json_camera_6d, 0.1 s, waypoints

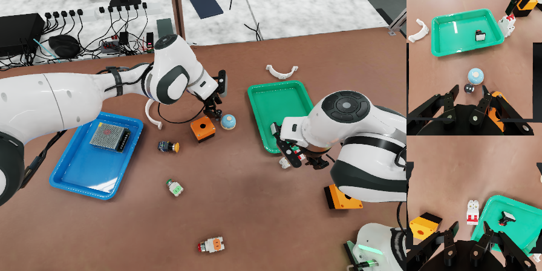R 342 64 658, 22 31 93, -47 -80 38, 69. L 61 -104 760, 46 42 79, -11 90 -42, 65. Camera 723, -1 -42 -91
{"right": {"position": [0.342, 0.064, 0.658], "rotation": [-0.855, 0.518, 0.028, -0.471, -0.798, 0.376], "gripper": 0.069}, "left": {"position": [0.061, -0.104, 0.760], "rotation": [0.883, -0.106, -0.457, -0.106, 0.903, -0.416], "gripper": 0.065}}

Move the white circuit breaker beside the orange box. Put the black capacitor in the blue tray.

{"right": {"position": [0.344, 0.064, 0.657], "rotation": [-0.854, 0.519, 0.032, -0.471, -0.799, 0.375], "gripper": 0.069}, "left": {"position": [0.062, -0.104, 0.760], "rotation": [0.883, -0.109, -0.457, -0.106, 0.901, -0.420], "gripper": 0.065}}
